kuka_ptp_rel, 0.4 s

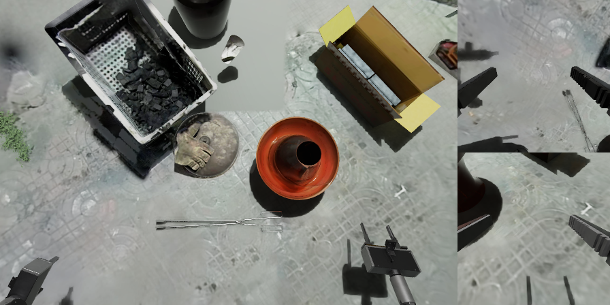R joints 112 -78 -87 -76 16 53 -8, 646 -388 195, 72 1 -69, 0 -100 -1, 92. L joints -121 -66 67 -101 3 131 -38, 418 703 381, 4 20 -98, 95 -31 -2, 92. Torso joints 44. Base. Camera 750 188 1238, 11 1 -99, 11 -99 0

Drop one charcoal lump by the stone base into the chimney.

SET_base({forward 15.7, left 12.4, turn_left -2.06})
